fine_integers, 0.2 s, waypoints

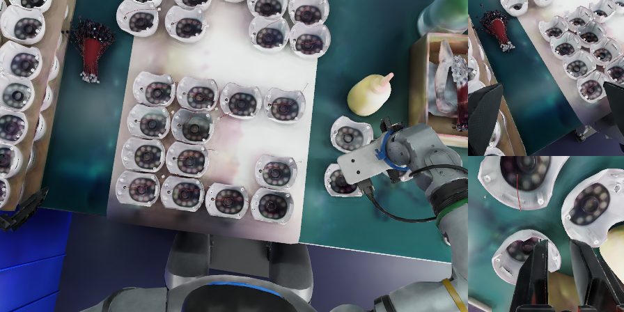R 292 -215 75, 8 2 -100, 85 53 8, 18. L 163 344 225, 72 -39 -58, -46 -89 3, 82. Camera 146 26 853, 14 2 -99, 13 -99 0
29182,-21491,7538,15002,26933,906,1781,16315,34414,22492,25289,-5878,12899,8180

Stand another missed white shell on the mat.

29818,-14647,7625,13958,27826,42,1842,16320,34413,22500,25292,-5885,12900,8180
